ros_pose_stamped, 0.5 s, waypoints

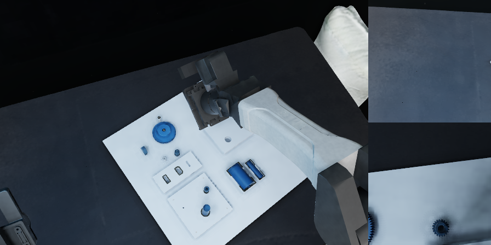R 470 -189 58, 53 6 -85, 12 -99 0, 40. L 330 251 208, 73 0 -69, 1 -100 1, 74. Camera 148 7 755, 42 -18 -89, -37 -93 1
right_pose: {position: {x: 0.4700, y: -0.1890, z: 0.0583}, orientation: {x: -0.959, y: -0.061, z: -0.276, w: 0.016}}
right_gripper: {position: 0.0397}
left_pose: {position: {x: 0.3303, y: 0.2506, z: 0.2080}, orientation: {x: 0.919, y: 0.009, z: 0.395, w: 0.004}}
left_gripper: {position: 0.0738}

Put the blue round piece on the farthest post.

right_pose: {position: {x: 0.4644, y: -0.2037, z: 0.0718}, orientation: {x: -0.957, y: -0.049, z: -0.284, w: 0.013}}
right_gripper: {position: 0.0396}
left_pose: {position: {x: 0.3303, y: 0.2504, z: 0.2080}, orientation: {x: 0.919, y: 0.008, z: 0.395, w: 0.005}}
